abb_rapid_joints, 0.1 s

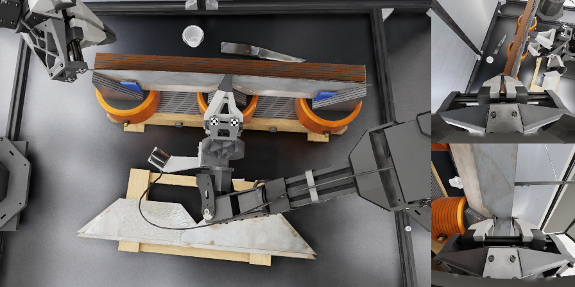R joints 7 39 4 -88 106 40, 139 -36 198, 98 -8 16, -16 1 99, 43. L joints 38 -22 29 -16 45 32, 196 149 264, 23 -62 -75, -96 -27 -8, 0. Camera -129 -23 805, 26 1 -97, -1 -100 -1
T_ROB_R: MoveAbsJ [7.2,39.3,3.9,-88.3,106.4,40.3], vmax, fine, tool0;
T_ROB_R: g_MoveTo 43.4;
T_ROB_L: MoveAbsJ [38.0,-22.4,29.2,-16.0,44.6,31.6], vmax, fine, tool0;
T_ROB_L: g_MoveTo 0.0;

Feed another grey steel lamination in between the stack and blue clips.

T_ROB_R: MoveAbsJ [7.1,39.7,3.8,-88.5,106.5,39.8], vmax, fine, tool0;
T_ROB_R: g_MoveTo 30.3;
